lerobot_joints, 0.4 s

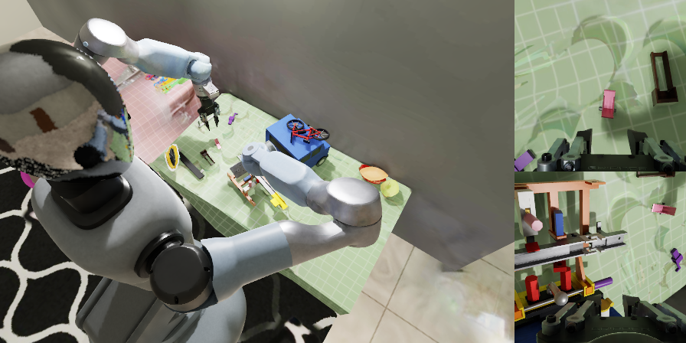R joints -149 -62 94 106 -22 -18 -32, 499 73 178, 46 44 -77, 12 83 54, 23. L joints -40 -46 109 -68 -32 -4 55, 524 350 103, -4 -12 -99, -98 22 1, 38. Camera -15 -393 1122, 41 36 -84, 67 -75 0
{"right_j1.pos": -149.2, "right_j2.pos": -62.1, "right_j3.pos": 93.5, "right_j4.pos": 105.7, "right_j5.pos": -21.7, "right_j6.pos": -17.7, "right_j7.pos": -31.9, "right_grip.pos": 22, "left_j1.pos": -40.3, "left_j2.pos": -45.8, "left_j3.pos": 108.5, "left_j4.pos": -67.6, "left_j5.pos": -32.3, "left_j6.pos": -3.9, "left_j7.pos": 55.1, "left_grip.pos": 37}

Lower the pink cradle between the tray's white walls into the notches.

{"right_j1.pos": -149.2, "right_j2.pos": -62.1, "right_j3.pos": 93.5, "right_j4.pos": 105.7, "right_j5.pos": -21.7, "right_j6.pos": -17.7, "right_j7.pos": -31.9, "right_grip.pos": 22, "left_j1.pos": -39.2, "left_j2.pos": -46.9, "left_j3.pos": 109.3, "left_j4.pos": -66.9, "left_j5.pos": -28.7, "left_j6.pos": -5.9, "left_j7.pos": 53.1, "left_grip.pos": 37}
